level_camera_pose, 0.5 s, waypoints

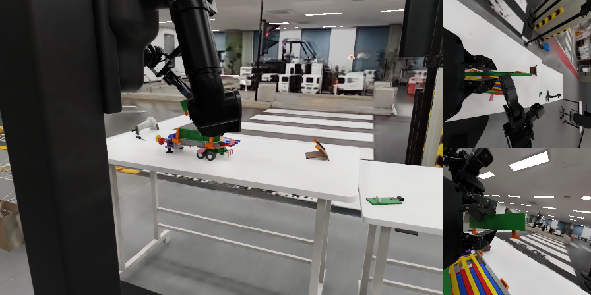R -75 174 1361, -6 4 100, 26 96 -2, 45. L -118 166 1383, 70 70 -12, -20 4 -98, 21. Camera 412, 0 27 96, 100 0 0
R481543590494504600526596498045 L470542596570570488480504402021

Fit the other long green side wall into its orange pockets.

R481543590493504600526596498060 L470542595570570488480504402000
